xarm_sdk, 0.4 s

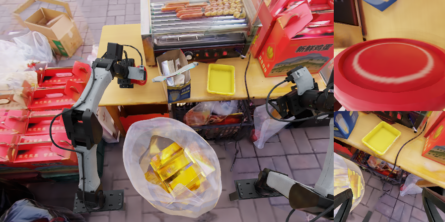R 257 -372 241, 66 21 -72, 40 -91 10, 97. L 538 180 68, 47 -32 -82, -85 11 -52, 87. Camera -87 42 816, 48 -1 -88, -7 -100 -2
right.set_servo_cartesian([257.4, -372.3, 240.6, 171.9, -43.0, 29.2])
right.set_gripper_position(843)
left.set_servo_cartesian([537.9, 179.6, 68.4, -147.7, -12.6, -105.5])
left.set_gripper_position(753)

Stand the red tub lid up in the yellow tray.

right.set_servo_cartesian([257.1, -372.1, 240.4, 172.0, -43.0, 29.1])
right.set_gripper_position(848)
left.set_servo_cartesian([538.8, 179.0, 116.2, -141.7, -14.2, -107.1])
left.set_gripper_position(710)
